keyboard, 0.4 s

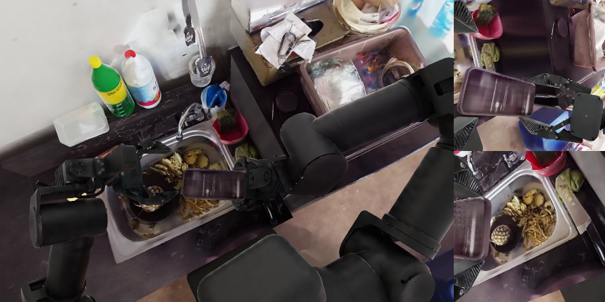R 25 811 154, -40 91 11, -5 10 -99, 81. L -125 755 178, 74 65 18, 20 4 -98, 103. Camera 1134, 0 96 30, 100 0 0

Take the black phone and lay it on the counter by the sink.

R> x13 L> d37 f17 s16 k2 e12 j3
